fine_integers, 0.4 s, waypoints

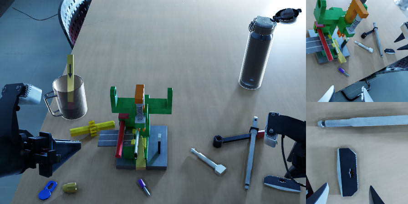R 373 -312 61, 11 28 -95, 94 -34 2, 42. L 279 111 209, 63 -63 -45, -47 -77 43, 29. Camera -58 -41 600, 75 3 -65, 5 -100 0
37258,-31202,6130,-24161,-17036,-3814,4240,27851,11085,20928,22190,-3178,11099,2867

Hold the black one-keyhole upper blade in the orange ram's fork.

36098,-34163,6146,-23354,-18318,-3111,4322,27421,10045,21307,22704,-2080,10430,2880
